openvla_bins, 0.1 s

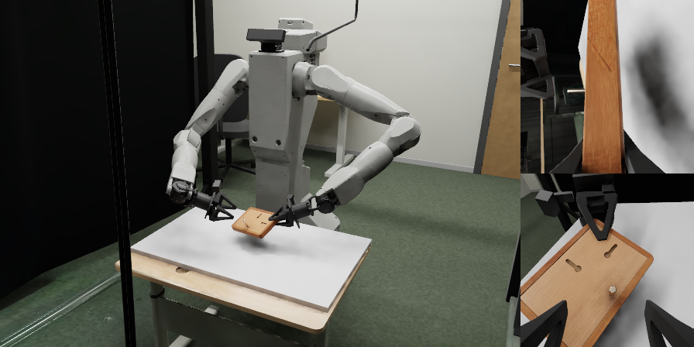R -106 145 1740, 93 35 10, -11 54 -83, 61. L 46 180 1757, -92 35 16, 38 80 46, 22. Camera 871, 0 -94 -34

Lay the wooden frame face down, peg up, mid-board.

135 135 130 129 129 129 130 128 128 128 128 128 128 33
